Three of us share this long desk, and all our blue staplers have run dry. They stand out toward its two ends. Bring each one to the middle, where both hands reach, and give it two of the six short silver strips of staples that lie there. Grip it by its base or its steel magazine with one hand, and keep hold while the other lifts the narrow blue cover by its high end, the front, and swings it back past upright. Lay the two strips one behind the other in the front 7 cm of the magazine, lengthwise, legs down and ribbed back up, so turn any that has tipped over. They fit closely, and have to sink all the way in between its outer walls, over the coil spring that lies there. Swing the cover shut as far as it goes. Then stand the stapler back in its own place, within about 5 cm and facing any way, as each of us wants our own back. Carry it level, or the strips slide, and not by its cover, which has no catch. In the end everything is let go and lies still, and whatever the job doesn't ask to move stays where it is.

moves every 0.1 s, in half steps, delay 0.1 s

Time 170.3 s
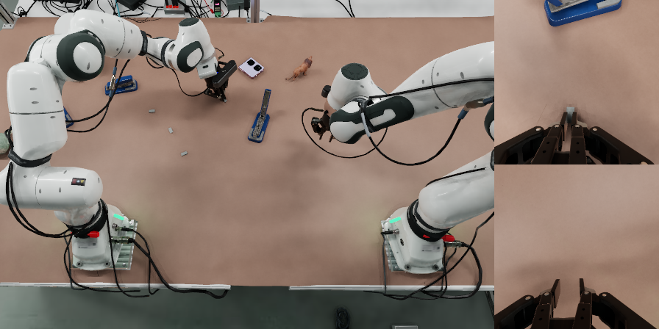C565 R569763397500600500595500470032e624615334 L472782456523596483440500420010e387655395

L500504498500500500490
L500504498
L500504498
L500504498
L500504498
L500484498
L500462498
L506440492500492502490
L510418484500484502490
L516422470502470506490
L519434454502460508490
L521454440502452510490
L519468434502448510490
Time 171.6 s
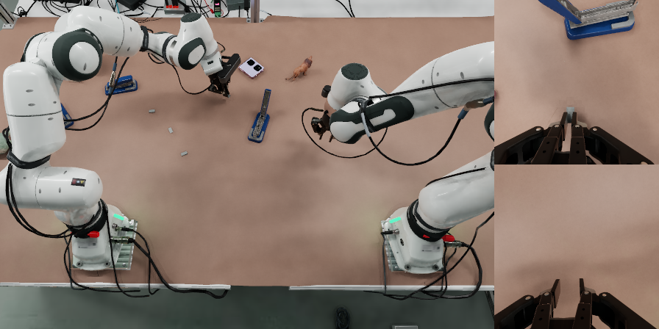C565 R569763397500600500595500470032e624615334 L477775455524596488452501412010e388650391

L513474436502446512490
L509474440502446512490
L507472444502444512490
L507470446502444512490
L507470448502444512490
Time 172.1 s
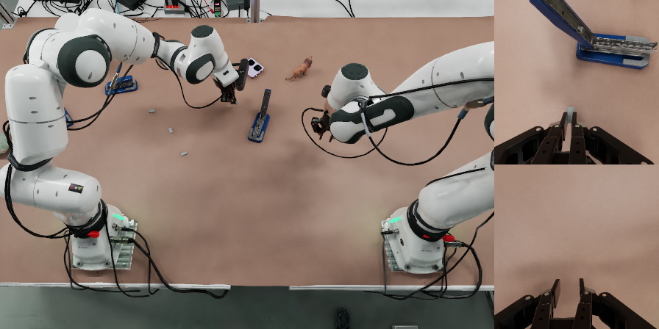C565 R569763397500600500595500470032e624615334 L484774446520598496484500401010e396644384

L509470450500444510490
L509470450500446510490
L507470452500446510490
L507472454500444510490
L507472454500444512490
